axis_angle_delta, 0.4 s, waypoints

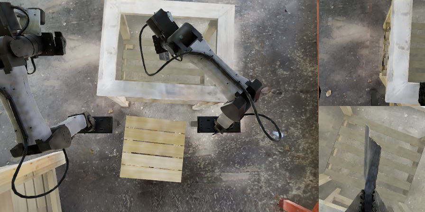R 332 -34 203, 42 10 -90, 27 -96 2, 8. L 276 352 315, 48 1 -88, 1 -100 0, 94. Camera 6 9 941, 9 -3 -100, 0 -100 3

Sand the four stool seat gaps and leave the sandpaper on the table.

right position: -6.3 -0.5 1.7; rotation: 0.01 -0.22 0.98 11.8; gripper: 0.0
left position: 0.0 0.0 0.0
